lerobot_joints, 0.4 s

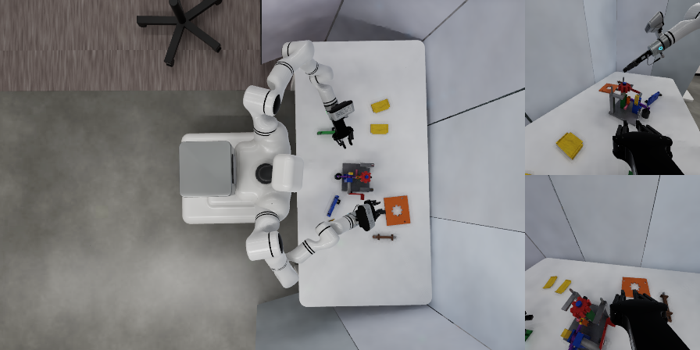R joints 13 107 -117 -103 8 49 34, 457 -134 159, 75 25 -62, 27 -96 -7, 22. L joints -25 -77 161 64 -14 40 -34, 348 132 102, 40 -79 -47, -89 -46 0, 19. Camera -17 -50 2007, 0 3 -100, 100 -2 0
{"right_j1.pos": 13.4, "right_j2.pos": 106.9, "right_j3.pos": -117.1, "right_j4.pos": -103.3, "right_j5.pos": 7.6, "right_j6.pos": 49.1, "right_j7.pos": 34.0, "right_grip.pos": 38, "left_j1.pos": -25.3, "left_j2.pos": -76.8, "left_j3.pos": 161.1, "left_j4.pos": 64.2, "left_j5.pos": -14.2, "left_j6.pos": 39.7, "left_j7.pos": -34.5, "left_grip.pos": 32}

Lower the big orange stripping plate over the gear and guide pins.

{"right_j1.pos": 27.4, "right_j2.pos": 113.1, "right_j3.pos": -114.7, "right_j4.pos": -73.9, "right_j5.pos": 7.3, "right_j6.pos": 48.7, "right_j7.pos": 39.0, "right_grip.pos": 38, "left_j1.pos": -25.3, "left_j2.pos": -76.8, "left_j3.pos": 161.1, "left_j4.pos": 64.2, "left_j5.pos": -14.2, "left_j6.pos": 39.7, "left_j7.pos": -34.5, "left_grip.pos": 32}
